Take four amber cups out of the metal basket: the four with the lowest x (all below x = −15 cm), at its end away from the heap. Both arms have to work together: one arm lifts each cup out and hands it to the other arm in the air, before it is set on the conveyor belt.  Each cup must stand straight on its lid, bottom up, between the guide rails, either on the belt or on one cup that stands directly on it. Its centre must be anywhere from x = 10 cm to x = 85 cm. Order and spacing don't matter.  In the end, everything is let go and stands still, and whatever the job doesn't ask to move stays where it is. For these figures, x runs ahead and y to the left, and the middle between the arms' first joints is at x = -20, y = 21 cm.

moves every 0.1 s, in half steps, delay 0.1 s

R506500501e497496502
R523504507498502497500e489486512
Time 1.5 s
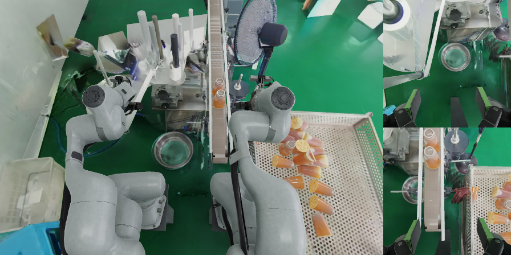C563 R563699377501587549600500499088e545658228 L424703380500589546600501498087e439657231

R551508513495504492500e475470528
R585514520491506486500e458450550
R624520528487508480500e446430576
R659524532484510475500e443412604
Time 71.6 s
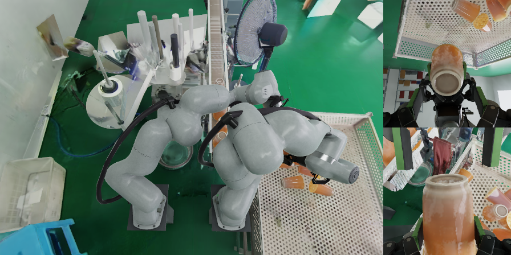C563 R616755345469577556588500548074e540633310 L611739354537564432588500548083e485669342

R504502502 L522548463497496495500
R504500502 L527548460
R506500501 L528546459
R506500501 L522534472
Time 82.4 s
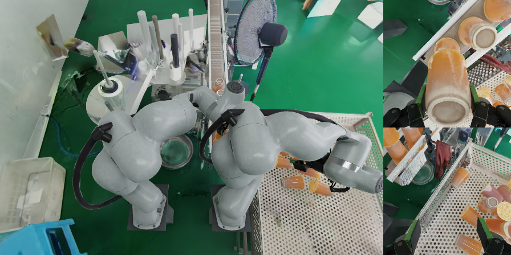C563 R623740334468576556587500549088e539633310 L541746371502600498568500573071e453633304

L496500500501500502515
L492504498
L491506496
L492506498
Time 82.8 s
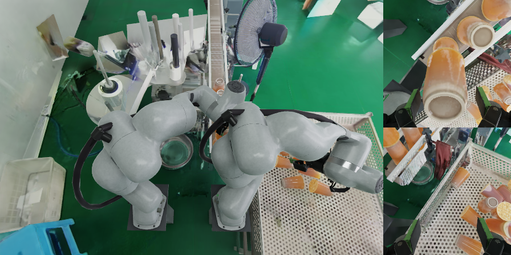C563 R623740334468576556587500549088e539633310 L541746372502600498568500573087e453633304

L492506498
L493506500
L494506499
L496504500
L497502502
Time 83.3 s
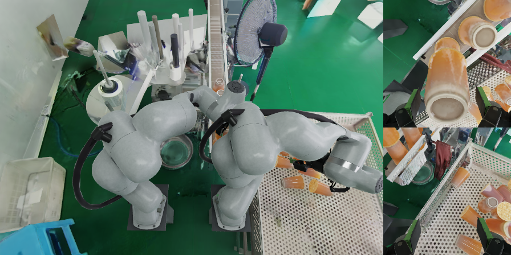C563 R623740334468576556587500549088e539633310 L541746371501600497568501573087e453633304

L498470504
L499440503
L499412503
L499392503
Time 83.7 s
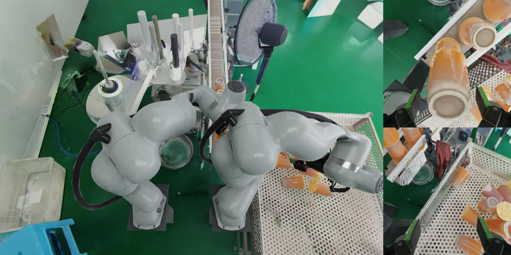C563 R623740334468576556587500549088e539633310 L540742371501600498569501573087e452632302

L502386503
L502388503
L505424504
L507458503
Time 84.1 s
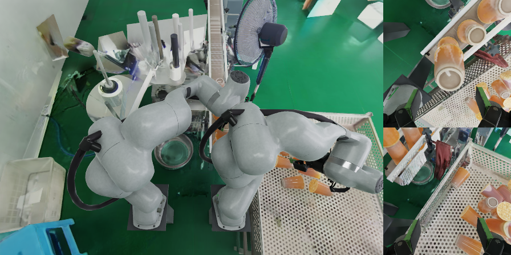C563 R623740334468576556587500549088e539633310 L540726371500600500569500573087e449631298

L507486503
L507498503
L508500505
L508500505
L509500504
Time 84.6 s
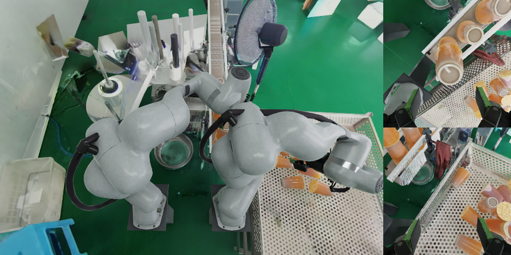C563 R623740334468576556587500549088e539633310 L539724371500600500568500573087e448631297

L509500504
L510500501
L510502501
L509502499
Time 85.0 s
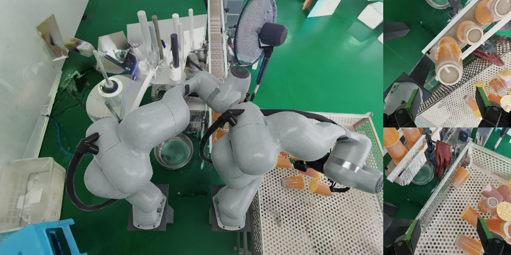C563 R623740334468576556587500549088e539633310 L540723371501600499568500573087e448631297

L506502501
L503502501
hold
hold
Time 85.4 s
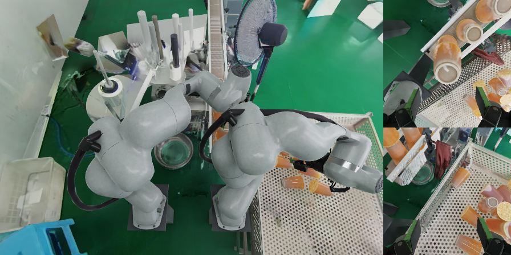C563 R623740334468576556587500549088e539633310 L541724372501600498568501574087e449631298

hold
hold
hold
hold
hold
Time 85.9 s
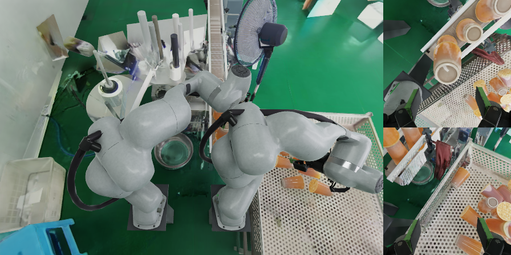C563 R623740334468576556587500549088e539633310 L541724372501600498568501573087e449631298

hold
hold
hold
hold
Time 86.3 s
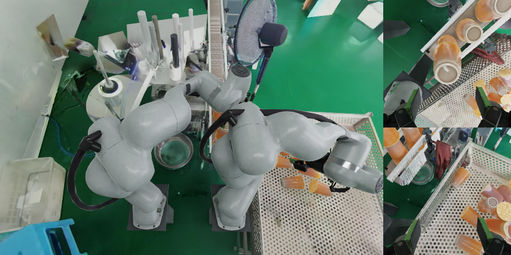C563 R623740334468576556587500549088e539633310 L541724372501600498568501573087e449631298

hold
hold
hold
hold
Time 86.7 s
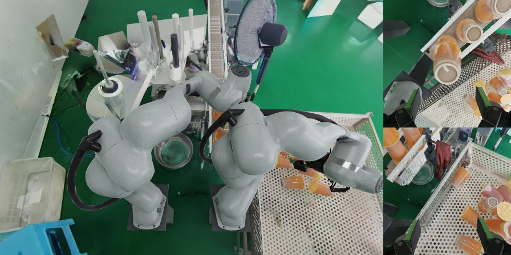C563 R623740334468576556587500549088e539633310 L541724372501600498568501573087e449631298

hold
hold
hold
hold
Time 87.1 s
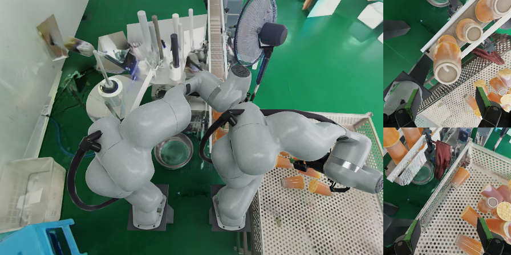C563 R623740334468576556587500549088e539633310 L541724372501600498568501573087e449631298

done
